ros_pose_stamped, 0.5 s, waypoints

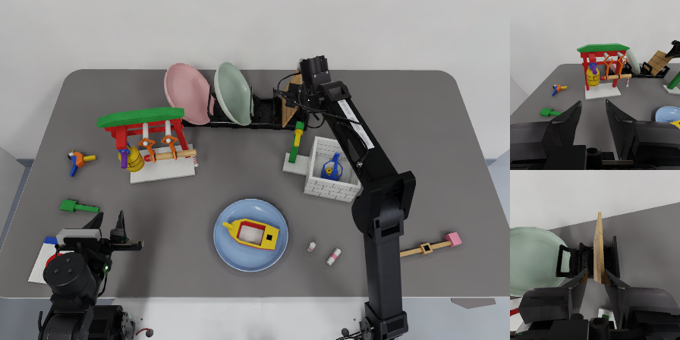R 591 -136 147, 61 16 -78, -4 -97 -23, 26. L 229 301 190, 94 1 -34, 1 -100 0, 40. Camera -3 -9 880, 45 -1 -89, 0 -100 1
right_pose: {position: {x: 0.5909, y: -0.1356, z: 0.1473}, orientation: {x: -0.941, y: 0.054, z: -0.319, w: 0.104}}
right_gripper: {position: 0.0265}
left_pose: {position: {x: 0.2285, y: 0.3014, z: 0.1897}, orientation: {x: -0.817, y: -0.006, z: -0.576, w: 0.004}}
left_gripper: {position: 0.0396}

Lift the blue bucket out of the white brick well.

right_pose: {position: {x: 0.5819, y: -0.1379, z: 0.1567}, orientation: {x: -0.941, y: 0.054, z: -0.318, w: 0.104}}
right_gripper: {position: 0.0277}
left_pose: {position: {x: 0.2284, y: 0.3012, z: 0.1895}, orientation: {x: -0.817, y: -0.006, z: -0.576, w: 0.004}}
left_gripper: {position: 0.0395}
